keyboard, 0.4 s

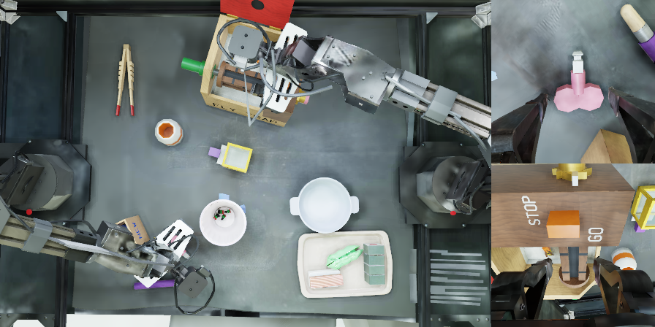R 31 730 216, -41 90 13, -30 0 -95, 46. L -167 894 -141, 7 100 -5, -63 0 -78, 63. Camera 910, 0 100 6, 100 0 0

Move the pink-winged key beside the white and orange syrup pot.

L> x24
